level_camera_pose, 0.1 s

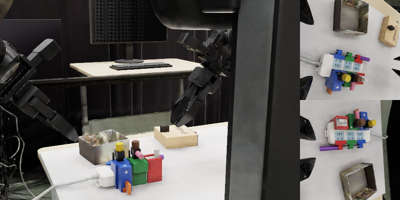R 73 279 991, -56 81 -18, -32 0 95, 33. L -192 281 860, 54 74 39, 58 0 -81, 92. Camera 400, 0 21 98, 100 0 0
R518570498444581482468500595033 L452570465554574539558500419092

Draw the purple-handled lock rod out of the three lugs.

R517571498446582482468500595032 L453571465554575538557500418092
